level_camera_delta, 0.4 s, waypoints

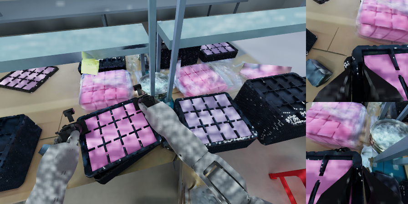R -87 651 553, -31 70 64, 90 0 43, 26. L -408 663 392, -30 70 64, 90 -1 43, 27. Base. Head 0 50. Camera 809, 0 76 65, 100 0 0

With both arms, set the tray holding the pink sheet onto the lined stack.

R552484466499528499474 L523484548499528499473 B500500500
